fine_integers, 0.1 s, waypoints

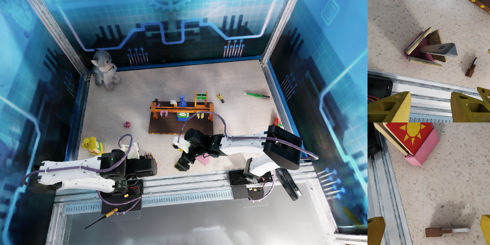R 107 24 69, -1 69 -72, 90 -32 -32, 87. L 64 171 163, 38 -16 -91, 25 -93 27, 34. Camera -185 9 982, 46 -2 -89, -9 -100 -2
10739,2397,6909,-20695,-12864,-5088,8657,6367,17147,16276,28327,4411,5295,3409

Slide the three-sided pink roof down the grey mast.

10581,-3583,5068,-23225,-12281,-5185,8724,6392,17189,16229,28411,4416,5276,3470
